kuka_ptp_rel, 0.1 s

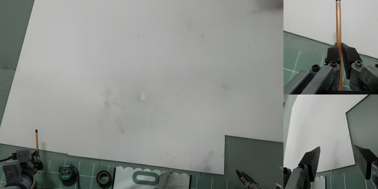R joints -115 53 17 73 85 15 -47, 108 -316 93, 79 38 -48, -16 -63 -76, 53. L joints 104 -63 -44 -96 -27 26 8, 254 437 84, 55 4 -83, 6 -100 0, 6. Camera 138 49 1199, 26 -2 -96, -9 -100 0

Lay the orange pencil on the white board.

R: PTP_REL {A1 -1.34, A2 -0.52, A3 0.61, A4 1.37, A5 0.36, A6 0.09, A7 0.24}
R: GRIP(60.2)
L: PTP_REL {A1 -4.21, A2 0.11, A3 1.63, A4 1.43, A5 0.21, A6 2.16, A7 -0.84}
L: GRIP(0.0)
